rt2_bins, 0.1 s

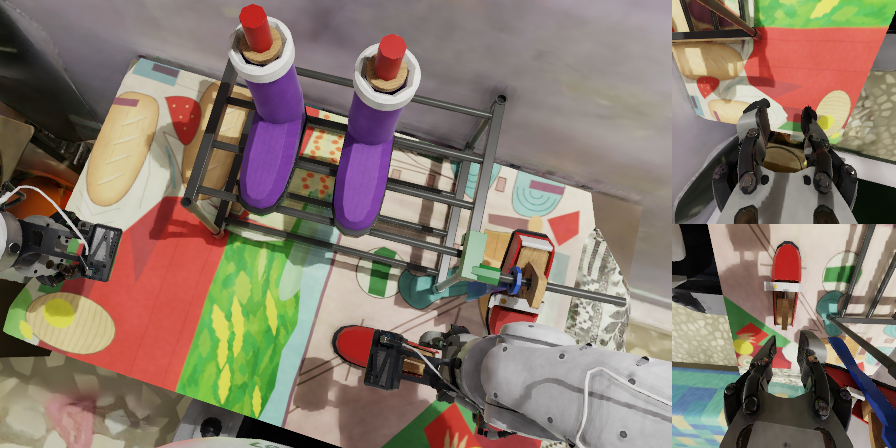R 248 -139 163, -1 25 -97, 100 9 1, 30. L 245 372 170, 17 -30 -94, -98 -8 -16, 39. Camera 221 -5 960, 21 7 -98, 30 -95 0

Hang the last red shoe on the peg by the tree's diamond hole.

0 127 129 126 129 128 125 191 128 128 128 128 128 128 170
